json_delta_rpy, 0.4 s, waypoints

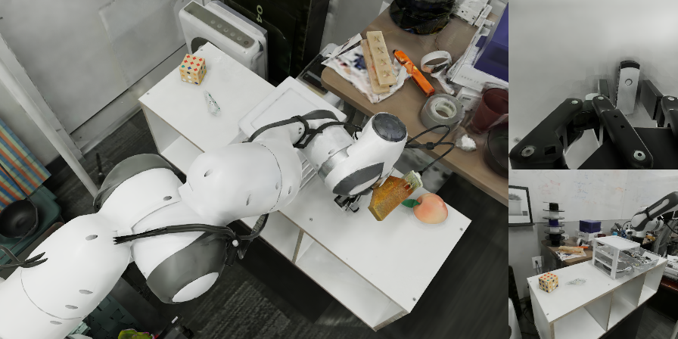R 710 -212 312, -1 1 -100, -99 15 1, 38. Camera 215 -326 1333, 35 31 -89, 67 -75 0

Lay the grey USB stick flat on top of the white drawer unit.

{"arm": {"position": {"x": 1.0, "y": -0.4, "z": -0.6}, "rotation": {"roll": -0.1, "pitch": -0.2, "yaw": 0.1}, "grip": 0.00}}
